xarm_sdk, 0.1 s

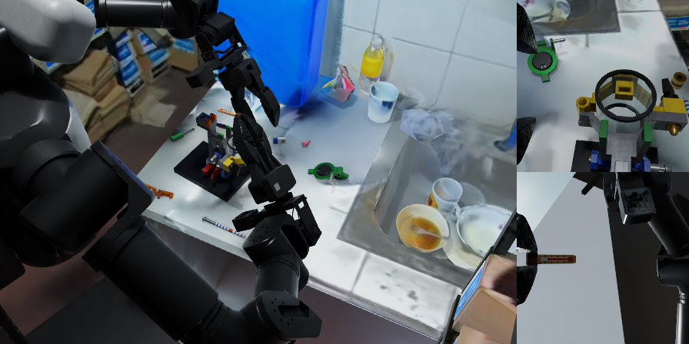R 378 -135 326, 10 73 68, -92 -18 34, 12. L 535 -48 143, 4 -58 -82, -19 80 -57, 62. Camera -143 -708 1068, 46 46 -76, 71 -70 0
right.set_servo_cartesian([377.5, -134.8, 325.5, 26.4, 41.1, 119.2])
right.set_gripper_position(109)
left.set_servo_cartesian([535.0, -47.5, 143.0, -145.0, -4.5, -169.7])
left.set_gripper_position(569)

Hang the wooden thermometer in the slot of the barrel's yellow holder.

right.set_servo_cartesian([392.5, -125.1, 306.9, 30.0, 57.0, 124.4])
right.set_gripper_position(0)
left.set_servo_cartesian([534.8, -47.5, 142.6, -145.1, -4.5, -169.8])
left.set_gripper_position(566)
